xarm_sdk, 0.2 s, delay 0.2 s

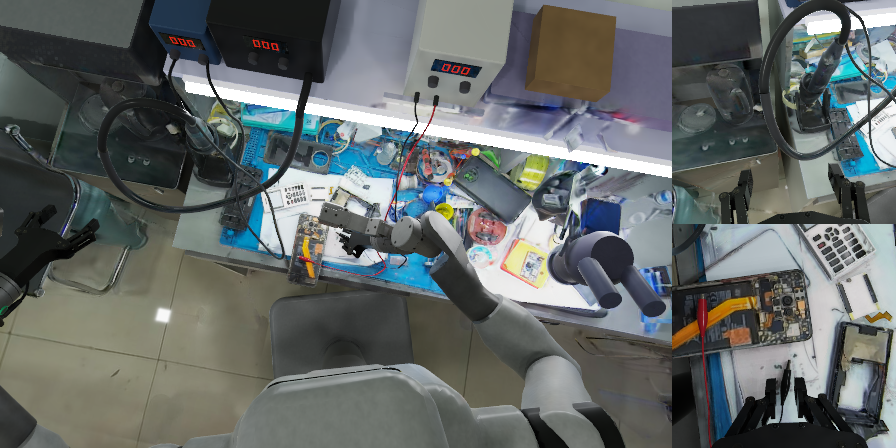R 327 -32 33, 20 46 -87, 92 -39 1, 17. L 365 424 302, 73 -35 -58, -41 -91 4, 72. Camera 183 6 1007, 18 -2 -98, -11 -99 0
right.set_servo_cartesian([327.5, -31.5, 32.5, 179.6, -30.1, 67.0])
right.set_gripper_position(203)
left.set_servo_cartesian([364.9, 423.8, 302.0, 176.0, -54.3, -20.7])
left.set_gripper_position(850)

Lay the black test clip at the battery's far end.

right.set_servo_cartesian([327.0, -32.0, 29.2, 179.9, -30.2, 66.9])
right.set_gripper_position(208)
